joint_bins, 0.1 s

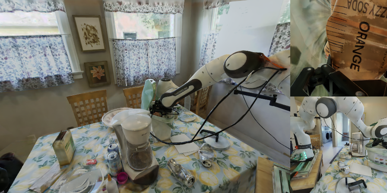R joints -43 60 35 -78 -45 144 57, 765 -227 108, 29 -5 -96, 74 64 19, 74. Camera 230 476 639, 63 -69 -36, -75 -65 -6

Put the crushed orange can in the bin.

128 128 128 128 128 128 127 101
